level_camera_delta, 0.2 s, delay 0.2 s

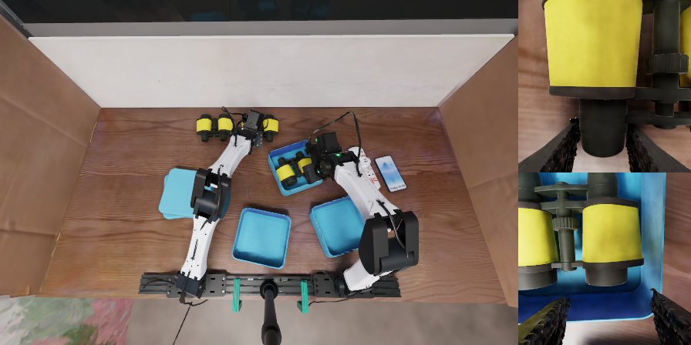R 203 806 329, -7 96 27, 94 -3 33, 63. L -44 872 509, -1 88 48, 100 0 1, 34. Camera 898, -1 93 38, 100 1 0

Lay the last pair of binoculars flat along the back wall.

R500500500500500500501 L499501499499500500523
